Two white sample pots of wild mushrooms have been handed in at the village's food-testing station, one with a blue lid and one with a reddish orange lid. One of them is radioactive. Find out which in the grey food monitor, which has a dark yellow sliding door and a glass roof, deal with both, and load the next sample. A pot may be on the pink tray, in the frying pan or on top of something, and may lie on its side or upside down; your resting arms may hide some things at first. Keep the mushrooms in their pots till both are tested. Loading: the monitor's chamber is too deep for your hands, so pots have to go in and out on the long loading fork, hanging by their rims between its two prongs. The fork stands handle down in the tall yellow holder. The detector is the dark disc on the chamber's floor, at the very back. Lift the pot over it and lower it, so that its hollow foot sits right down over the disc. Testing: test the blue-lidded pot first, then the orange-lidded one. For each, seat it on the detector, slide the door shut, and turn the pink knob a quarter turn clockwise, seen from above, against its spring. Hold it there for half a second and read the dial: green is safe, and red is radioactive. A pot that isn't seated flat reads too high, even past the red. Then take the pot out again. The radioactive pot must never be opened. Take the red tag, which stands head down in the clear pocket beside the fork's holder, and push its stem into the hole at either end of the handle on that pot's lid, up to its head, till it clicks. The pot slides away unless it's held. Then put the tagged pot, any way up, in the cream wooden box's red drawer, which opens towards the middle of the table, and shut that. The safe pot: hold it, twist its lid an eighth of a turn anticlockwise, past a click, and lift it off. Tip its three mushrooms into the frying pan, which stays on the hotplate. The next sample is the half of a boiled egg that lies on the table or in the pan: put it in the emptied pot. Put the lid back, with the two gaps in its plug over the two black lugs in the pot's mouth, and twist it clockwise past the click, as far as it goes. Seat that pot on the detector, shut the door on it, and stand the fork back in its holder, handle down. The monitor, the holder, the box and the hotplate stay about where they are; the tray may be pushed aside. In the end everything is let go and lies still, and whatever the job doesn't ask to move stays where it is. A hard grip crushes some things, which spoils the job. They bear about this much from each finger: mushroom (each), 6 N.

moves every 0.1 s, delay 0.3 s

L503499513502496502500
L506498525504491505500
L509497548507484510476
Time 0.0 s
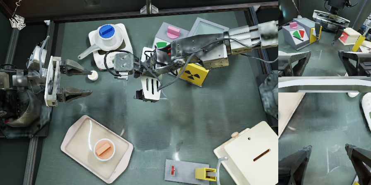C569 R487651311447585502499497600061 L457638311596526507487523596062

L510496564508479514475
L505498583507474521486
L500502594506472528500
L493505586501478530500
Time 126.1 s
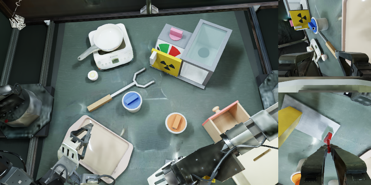C569 R515666250500600499408500461004 L452658281540550577535414538049

R474469518474509510496 L515474461526511468500
R461467528464515515496 L511479474517509476500
R456468534459518518496 L509482485510506483500
R454467535457520520496 L506487493503503489500
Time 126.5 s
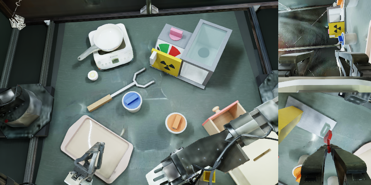C569 R514658251500600493408497462004 L463650269556493583504401489049

R454468535457521519496 L504490498500501493500
R455467534458521518496 L502492500498500495500
R455467534458521517496 L501492500498500495500
R463474531465518514496 L501492500498499496500
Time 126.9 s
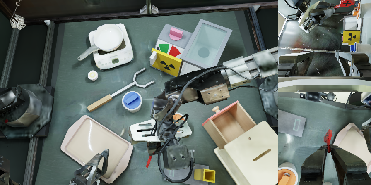C569 R499651261478584451406468486005 L466646262560468574484405472049

R470483528472515510496 L501492500498499496500
R483490516483509505496 L501494500498499497500
R494496505491504501496 L500495500498500497500
R499499500496501499496 L500496500
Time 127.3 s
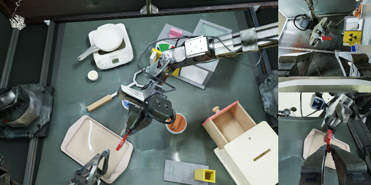C569 R482640274447543427419450530005 L467646262559467573482406472049

L500497500
L501497500
hold
hold
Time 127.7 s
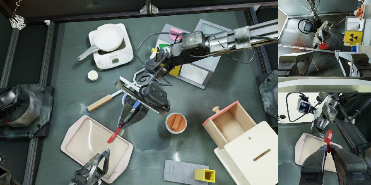C569 R479638277442534426422451539005 L467645262558466574480406473049

hold
hold
hold
hold
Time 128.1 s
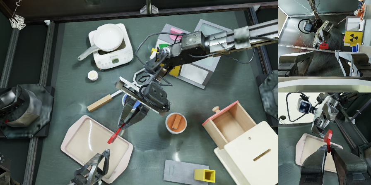C569 R479638276442533426422452539005 L467644262558467574480406473049

L503499504
L506496508
L511493515501501499500
L514492521
L513493521502500500500
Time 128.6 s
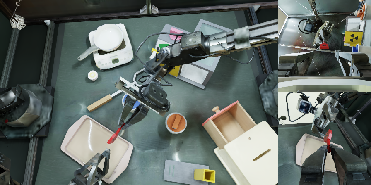C569 R479638276442533425421452540005 L468644263558467574479406474049

L511496517
L506498510
L502500505
L500502502
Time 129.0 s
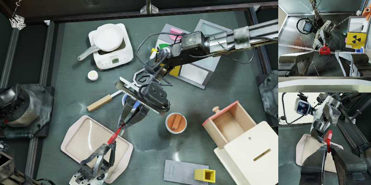C569 R479638276442533425421453540005 L472641269557466574477406474049

L499502501
L499502501501501501467
L499502501501501501467
L499501501501500501479
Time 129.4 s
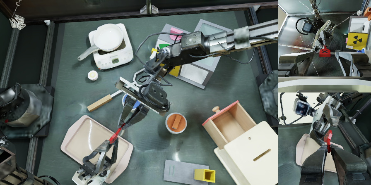C569 R479638276442533425421453540005 L473640270557465574477406474049

L499501500500500500491
L499501500500500500491
L499501501501500500491
R500500500500500500522 L499501501
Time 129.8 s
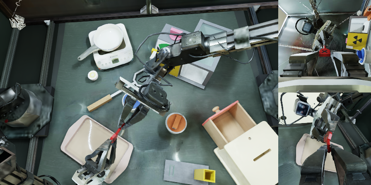C569 R479638276442533426421453540005 L473640270558465574477406474025

R500500500500500500522
R500500500500500500516
hold
hold
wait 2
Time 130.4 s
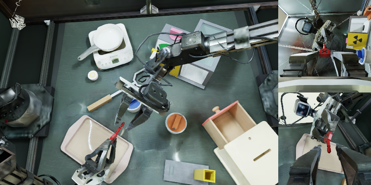C569 R479638276442533426421453540025 L473640271558465574477406473025

R502499502
R502498503
R515491515501500499500
R527482528502500497500
R542473531505500490500
R551470529509500484500
R561486520515501477511
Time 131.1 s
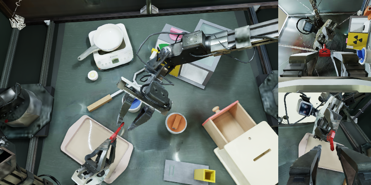C569 R482638278444535425420455539025 L473640271558465574477406473025

R565503518519503471511
R562528517520503470506
R557545516519502472500
R545556509515501478500
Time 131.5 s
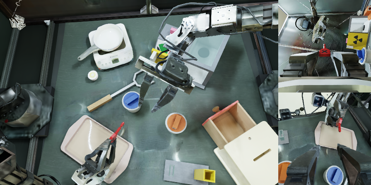C569 R499631288453555431412472537033 L473640271558465574477406473025

R535558503512500482500
R521546498508500489500
R513538495505499493500
R507524497502499496500
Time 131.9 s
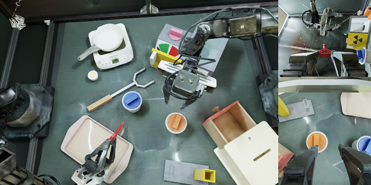C569 R517646293473579446407494537036 L473640271558465574477406473025

R504513498
R502507500
R502505499
R502505499
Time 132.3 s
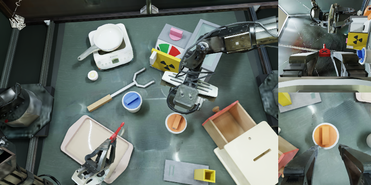C569 R521656292479584450407499537036 L473640271558465574477406473025

R502505500
R502504499
R501503499
hold
hold
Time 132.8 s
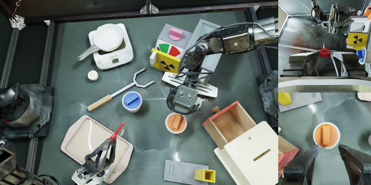C569 R522657292480584450407500537036 L473640271558465574477406473025

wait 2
R500505498 L501494500493501498490
R498508495501501501500 L502488499487502496490
R496516490500502501500 L503476500472505491490
R494522485 L504468499460507486490
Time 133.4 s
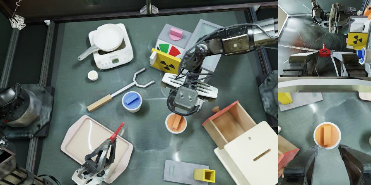C569 R522658292480584450407500537036 L473640271558465574477406473025

R494522486499502500500 L505468497452508483490
R494519488 L505472496450508483490
R497512492 L506478495451509484490
R498505496 L507481494451509484490
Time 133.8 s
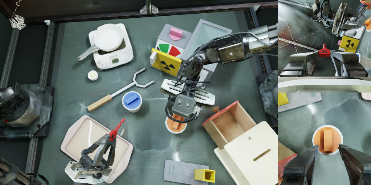C569 R521664289479585451407499538036 L474634272559484579465407507025

R499501499 L507485494451509484490
L506488495451509484490
L507495496453509484490
L508499498455508484490
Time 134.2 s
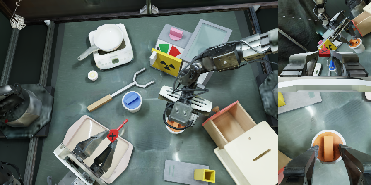C569 R520668286479585451408499538036 L475629271565513575451432554025

R500499500500501500471 L512506501464506488490
R500500500500501501471 L515510503472506491490
R500500500500501500483 L515510504484504495490
R500500500500500500492 L514507504492503498490
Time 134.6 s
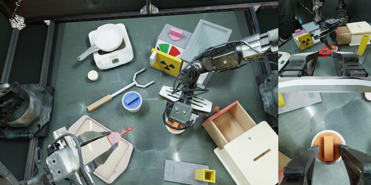C569 R520668286479585451408499539036 L477628269578535552449487585025

R500499500501500500492 L510502502498502499490
R500499500501500500492 L507499501
R501493500 L504498500
R500486500 L504498499
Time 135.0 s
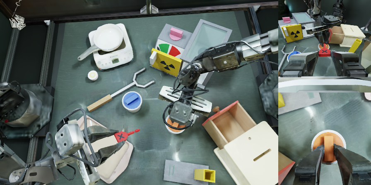C569 R520668286478584451408499539015 L480632270582541539452514586025

R495472498498504502490 L503498500
R488459496496507505490 L503499500
R474450490488518509490 L503499500
R463448486482529512490 L502499501
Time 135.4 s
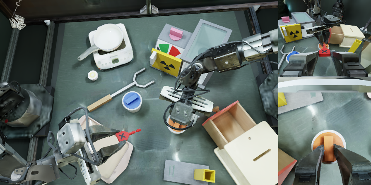C569 R521667286480585452408501540015 L481632271583541538452515587025

R455448485477537514490
R454448484474541514490
R464459489477535510490
R474467493482528508490
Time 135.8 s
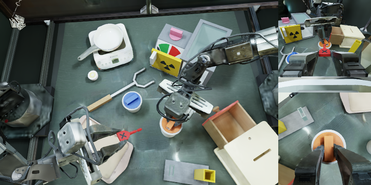C569 R513654282461575447421501561015 L482632271583541538453515587025

R486479498490516505490
R493487500495507503490
R497492501498503501490
R498492501
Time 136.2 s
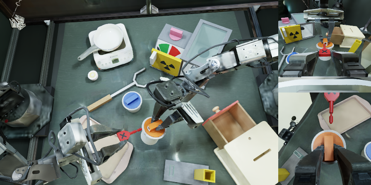C569 R501642278434558452449512585015 L482632271583541538453515587025

R499493501
R499491500
R498493500
R498495501
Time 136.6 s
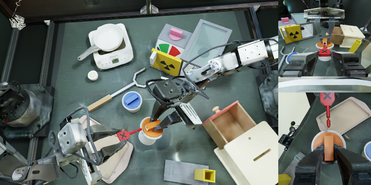C569 R500642278432557454453514587015 L482632271583541538453514587025

R499497500
R499497501
R499498500
R499498500
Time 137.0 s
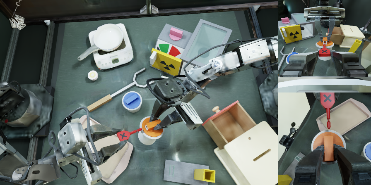C569 R500641278431556454453514587015 L482632271583541538453514587025

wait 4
L501499500
L502501500
L505501501
L507502503499501500490
L506503503
L505502503
L503501502
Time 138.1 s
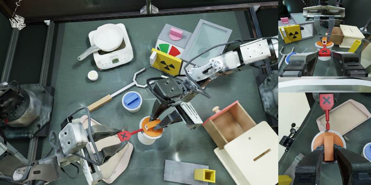C569 R500640278431556454453514587015 L483632271583541538453515587025

L501502501
hold
hold
hold
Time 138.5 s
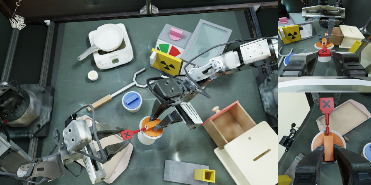C569 R500640278431556454453514587015 L484632271583541537454516587025

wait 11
L500500500
L501501501
L503502503500500501490
L505502503
L506502503
L507502503500500501490
L505502502
L505502502
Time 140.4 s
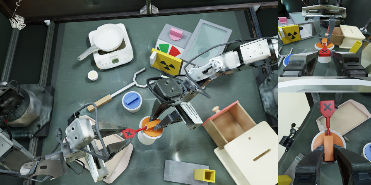C569 R500640278431556454453514587015 L485633272583541537454516587025

L506503502
L507501502
L507502502
L507503502
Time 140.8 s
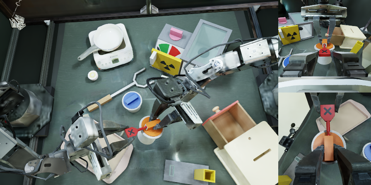C569 R500640278431556454453513587015 L487633273583541537454515587025

L507502502
L507502502
L508502502
L507502503
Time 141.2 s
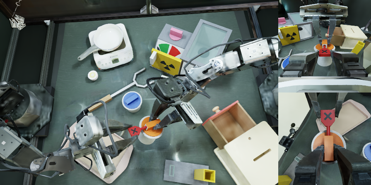C569 R500640278431556454453513587015 L489635274583541537454514588025

L508502503
L508502503
L507502503
L506502502
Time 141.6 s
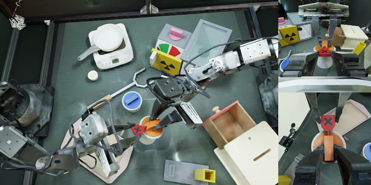C569 R500640278431556454453514587015 L491635275583541537454514588025

L505502501
L505501501
L504500502
L503500502
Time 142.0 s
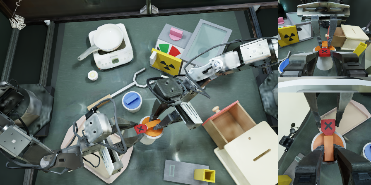C569 R500640278431556454453513587015 L492636276583541537454514588025

L504500503
L504500503
L504500503
L504500503
L504500503
L503499503
L503500502
L504500503
L504500503
L503501503
L503499503499499500524
L503500503499499501524
L503499503499499500516
L502497499
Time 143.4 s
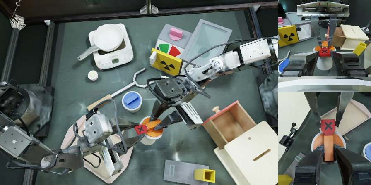C569 R500640278431556454452514587015 L493637276583542536454515588029

L500496496
L501497496
L500498497
L496497495
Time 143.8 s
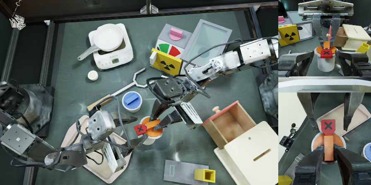C569 R500640278431556454453514587015 L493637277582543537453515587048

L492496494
L477489488
L463483484501501500500
R522496502503499497490 L466487486
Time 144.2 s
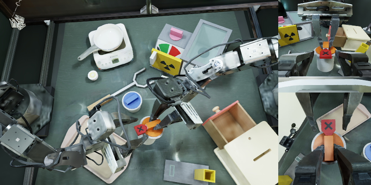C569 R500640278431556454453514587015 L493637277583542537453515587048

R545494503506497494490 L477495493
R567492505510497492490 L489501502
R578495506512496490490 L494503505
R583497507514496489490 L496504504
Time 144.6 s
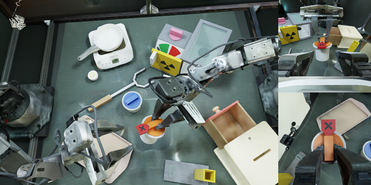C569 R502639278431557454453513587015 L485631270584541535455516588048

R584499507515496488490 L496504504
R582501509515497488490 L496504504
R580504511514497488490 L496503503
R566514511512498489490 L497503502
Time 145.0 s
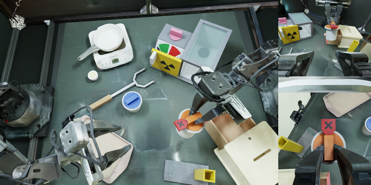C569 R530633281440570460451507587015 L483631270584541536454516588048

R553522511510499491490 L498502502
R531527507507500493490
R517529503504500494490
R507522502502500495490
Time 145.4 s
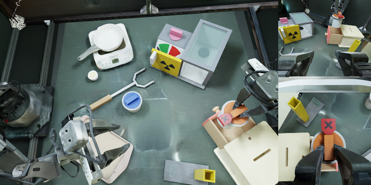C569 R554631284448579469449500586015 L483631271583542537454515588048

R503515501501500497490
R501511500501500497490
R500510500
R501509500
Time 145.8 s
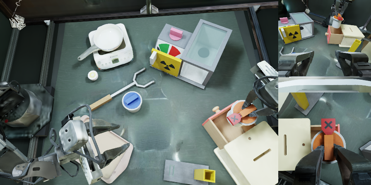C569 R562637286451583473448497586015 L482632271583542537454514588048

R500509500500501497490
R500508500
R501506500
R500502500
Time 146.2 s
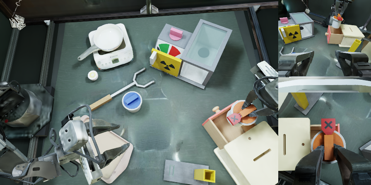C569 R562637286451583474448497586015 L482632271583542537454514588048

hold
hold
hold
hold
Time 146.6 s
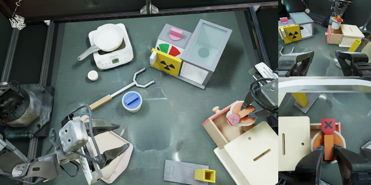C569 R562639286453584474449498586015 L482632271583542537454514588048

R500505500
R500510499
R500519498500499500490
R501526498
R501529498500498499490
R501529498
